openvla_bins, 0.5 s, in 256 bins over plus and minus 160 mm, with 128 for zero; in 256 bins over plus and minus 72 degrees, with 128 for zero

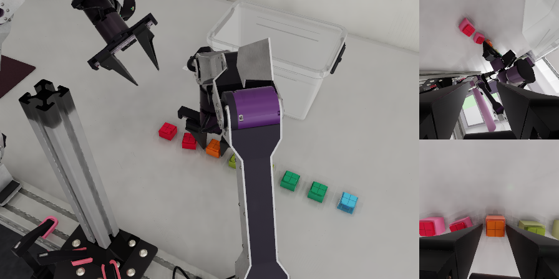R 9 21 924, 0 64 77, 89 35 -30, 46. L -134 -137 837, 58 81 -6, 81 -59 -8, 52. Camera 735, 0 -64 -76

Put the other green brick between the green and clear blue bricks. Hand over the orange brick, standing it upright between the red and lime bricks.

127 108 102 128 128 128 134 128 128 128 128 128 128 150
